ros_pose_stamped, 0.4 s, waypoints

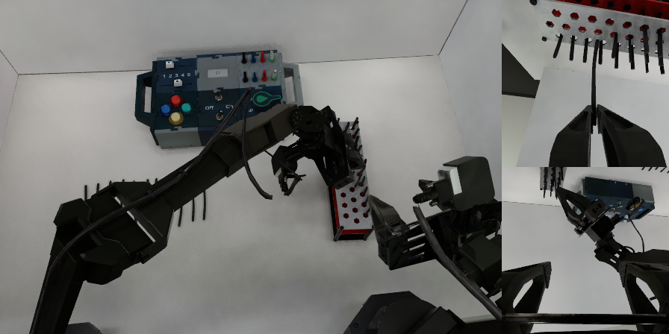R 168 -247 385, 79 22 -57, -23 97 6, 71. L 307 -257 207, -9 -68 -73, 99 1 -13, 3. Camera -31 -39 931, 43 -2 -90, -9 -100 -2
right_pose: {position: {x: 0.1677, y: -0.2471, z: 0.3854}, orientation: {x: -0.089, y: 0.882, z: 0.080, w: 0.456}}
right_gripper: {position: 0.0712}
left_pose: {position: {x: 0.3069, y: -0.2566, z: 0.2067}, orientation: {x: 0.639, y: 0.676, z: -0.297, w: 0.215}}
left_gripper: {position: 0.0029}

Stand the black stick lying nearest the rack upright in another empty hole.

right_pose: {position: {x: 0.1675, y: -0.2470, z: 0.3860}, orientation: {x: -0.089, y: 0.882, z: 0.081, w: 0.456}}
left_pose: {position: {x: 0.3070, y: -0.2534, z: 0.2015}, orientation: {x: 0.646, y: 0.672, z: -0.293, w: 0.213}}
left_gripper: {position: 0.0000}
